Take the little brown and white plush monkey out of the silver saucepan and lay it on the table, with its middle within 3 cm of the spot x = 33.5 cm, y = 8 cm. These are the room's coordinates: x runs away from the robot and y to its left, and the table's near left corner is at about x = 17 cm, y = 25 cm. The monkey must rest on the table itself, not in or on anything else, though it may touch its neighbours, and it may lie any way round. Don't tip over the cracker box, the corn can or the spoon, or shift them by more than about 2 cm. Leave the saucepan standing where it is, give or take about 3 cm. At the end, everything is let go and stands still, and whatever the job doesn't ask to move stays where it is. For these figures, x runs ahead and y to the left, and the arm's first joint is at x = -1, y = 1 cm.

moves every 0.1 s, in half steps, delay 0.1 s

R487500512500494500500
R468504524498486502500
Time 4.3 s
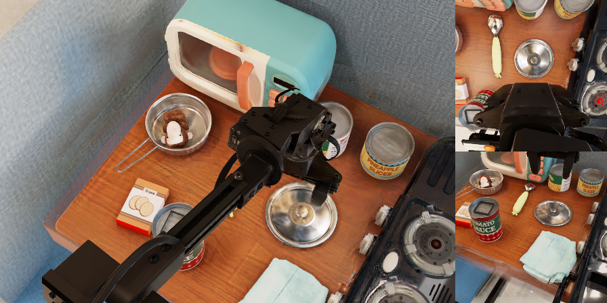C561 R522675339503600504408502539050

R454506539498484504500
R440506555498480504500
R441508549496480504500
R437512549494482505500
R435514552494484503500
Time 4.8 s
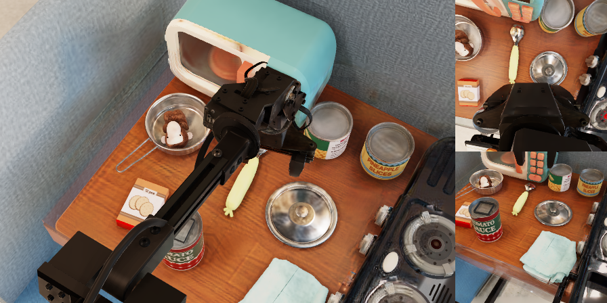C561 R514674349504600506404502528050

R435516552496482504500
R431518550494480505500
R431518552494482503500
R433518550494482503500
R431522550494482503500
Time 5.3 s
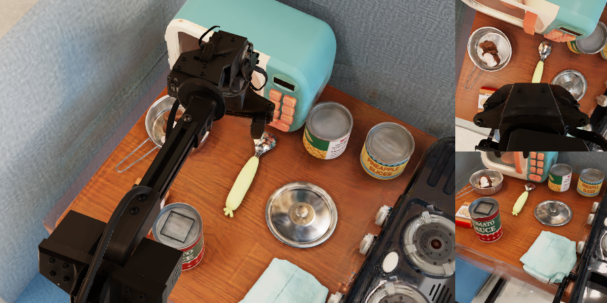C561 R502676362502600507401501516050

R433526550494482503500
R437526545494482503500
R436536543492482503500
R436546541492482503500
R440550537492484503500
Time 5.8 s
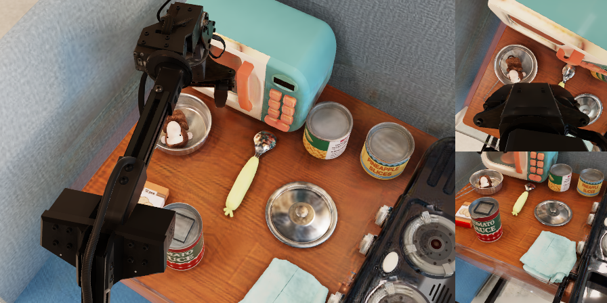C561 R490680375501600507400501503050

R454554523492484503500
R469552510494486503500
R478548502494488503500
R484538502496488502500
R484532502496490500500
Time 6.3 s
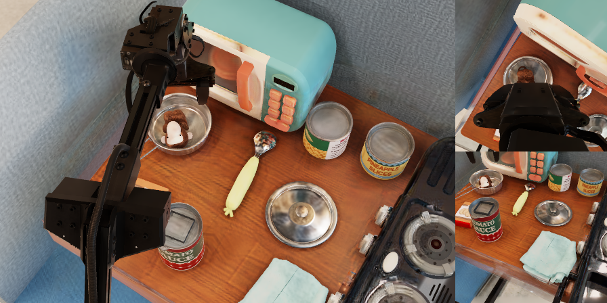C561 R484689380500600505400500494050

R484526498494494501500
R482524498496492502500
R486522498496490502500
R489522495496488502500
R487524495496488502500
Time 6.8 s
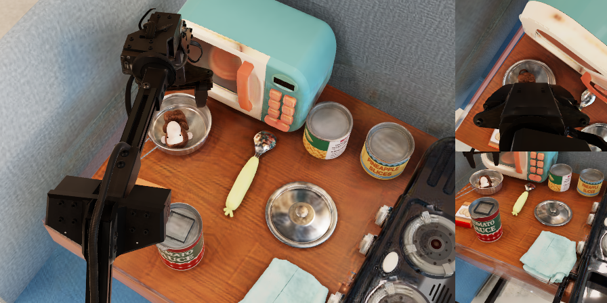C561 R483693381500600505401500488050

R487524495496490502500
R489520495496492500500
R489514495496496500500
R487510495
R487510495
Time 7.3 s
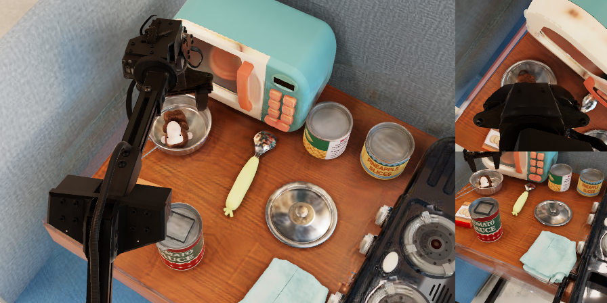C561 R483696381500600504401500484050

R487510495
R488508497
R492508497
R494506497
hold
hold
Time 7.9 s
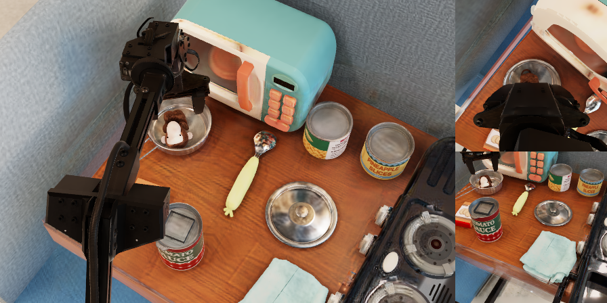C561 R482697380499600503401500483050

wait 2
R504514496
R507528493
R507522493
R506520495
R504520500
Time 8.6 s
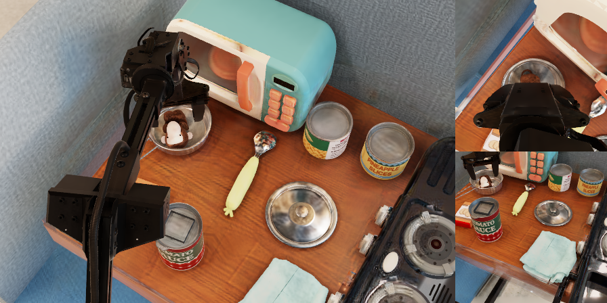C561 R482701380499600503402500482050

R506524497
R504520498
R504516498
R504514500
R504516500
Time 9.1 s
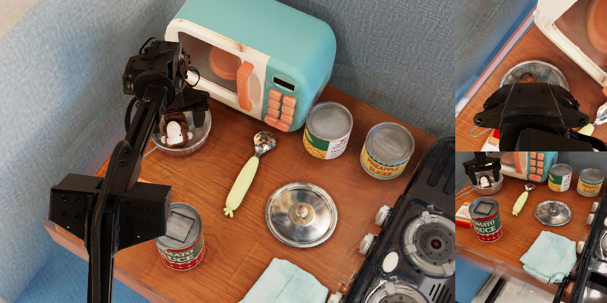C561 R482705380499600503402500482050

R504514498
R504510498498500500460
R504504500500500500460
R504504500500500500464
R504502500500500500474
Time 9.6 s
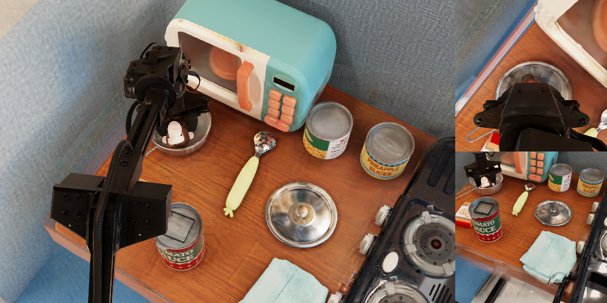C561 R482708380499600503402500482028

R504500500500500500474
R504500500500500500474
R504502500
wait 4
R500492504
R501484508
R501472510
R499460510
R501448508
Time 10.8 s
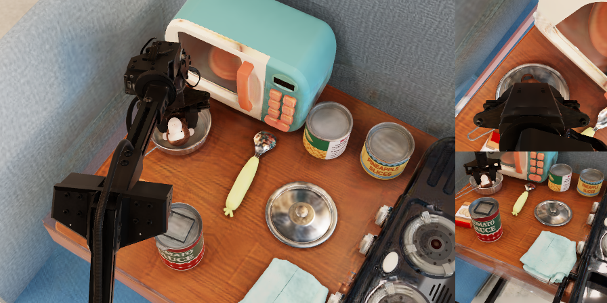C561 R482706380499600502402500481028

R500442504
R500448504
R500450504
R500466504
R498480502
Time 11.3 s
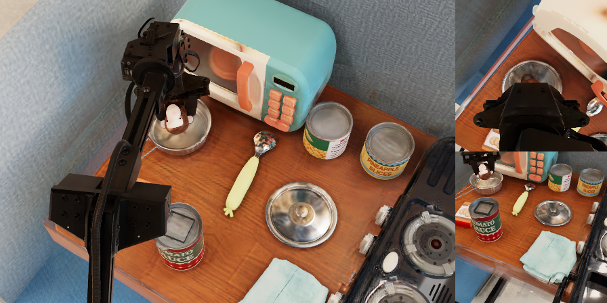C561 R482698381499600501402499482028

R500486502
R500488500
R500486502
R500486502
R500488502
R500492500
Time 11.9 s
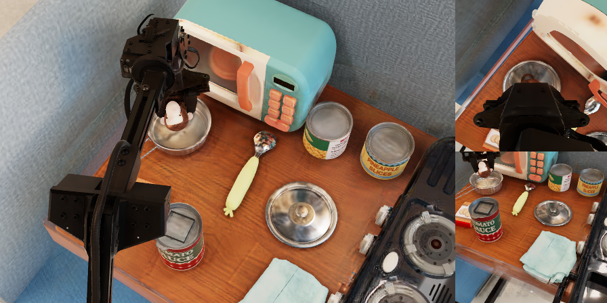C561 R482697381499600501402500482028

hold
hold
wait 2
R508500485500496500490
R515500472500492500490
R523498453500490500490
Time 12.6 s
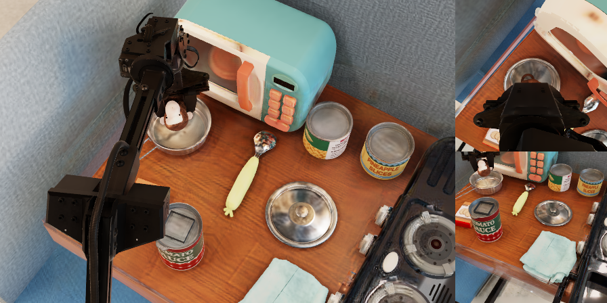C561 R482696379499600501402499479028

R535498440502490500490
R535496450
R537496450502496500490
R538502441502492500490
R538504441500494500490
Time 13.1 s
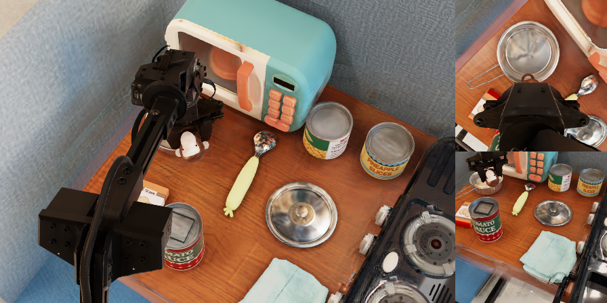C561 R488696366499600500405499468028

R533518452502494500490
R528530461504492500490
R522534463500494500490
R514520478
R507522491500498500490
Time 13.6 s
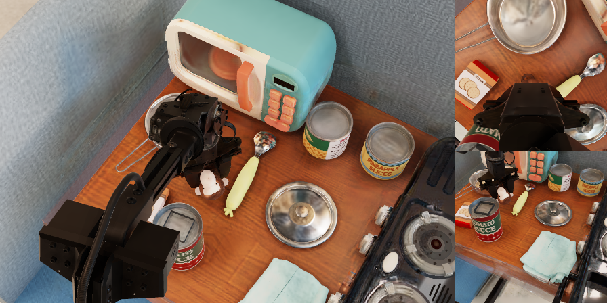C561 R493701356499600500408499461028

R504526500502494500490
R502530498
R502526496500496500490
R502528496
R502520496
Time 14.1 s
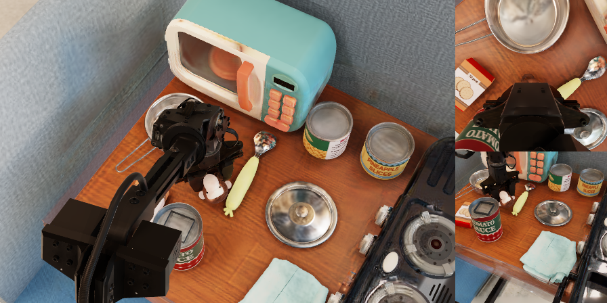C561 R494704356500600503410501457028

R502522496
R502522496
R502526496
R501524494
R501518494
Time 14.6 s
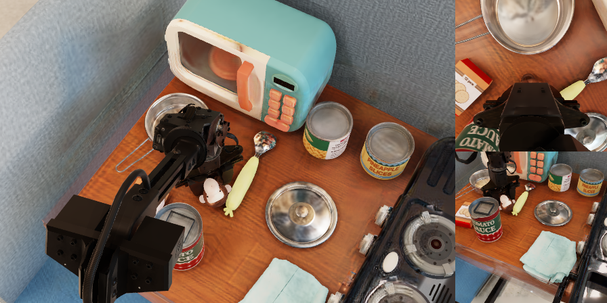C561 R494707356500600503410501457028

R502512496
R502510498
R502510496
R502510496
R502510496
R502508498
R502504498
